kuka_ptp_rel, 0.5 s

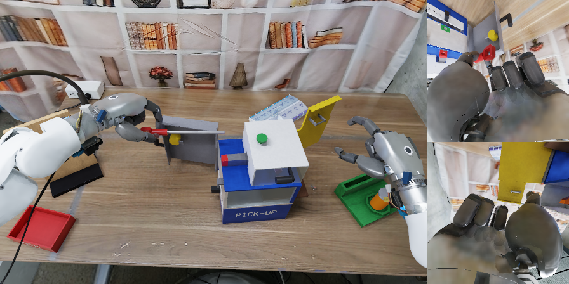R joints -87 -68 2 -124 -15 -12 -34, 542 -269 263, 73 37 -57, -68 41 -61, 61, tips -64 -120 239, -61 -194 240, -21 -135 138, -1 -137 134, 13 -143 127. L joints 54 68 3 -118 7 0 -23, 547 204 280, 10 -41 -91, 99 2 11, 13, tips -59 154 214, -60 178 215, -33 154 123, -15 157 118, 1 164 112. Camera 107 65 789, 63 0 -78, 0 -100 0

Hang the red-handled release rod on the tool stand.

R: PTP_REL {A1 25.08, A2 5.84, A3 -28.29, A4 -13.94, A5 -30.33, A6 -30.40, A7 12.07}
R: GRIP(63.5)
L: PTP_REL {A1 -26.53, A2 -7.50, A3 18.06, A4 -9.35, A5 9.18, A6 16.78, A7 -12.00}
L: GRIP(0.0)
